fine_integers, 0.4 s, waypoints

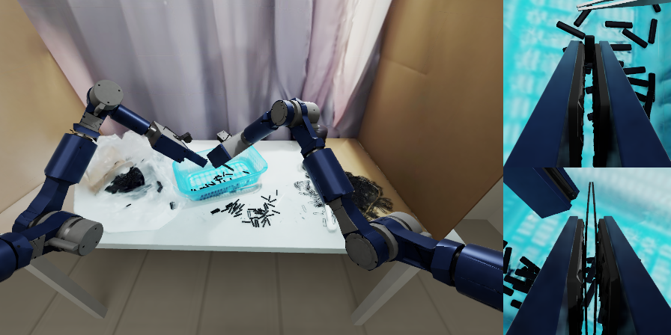R 653 107 111, 45 54 -71, 77 -64 0, 5. L 665 163 88, 20 -64 -74, -85 -49 20, 3. Base. Head 0 40. Camera 115 1 522, 77 0 -64, 0 -100 0
65275,10696,11101,-23859,-11257,-9821,506,66494,16299,8762,22447,-11857,6849,266,0,0,0,-1,6982

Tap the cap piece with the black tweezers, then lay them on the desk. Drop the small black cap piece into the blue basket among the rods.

65581,11120,11050,-23876,-11259,-9831,0,66819,16365,8722,22453,-11851,6856,0,-17,16,-1,0,6962
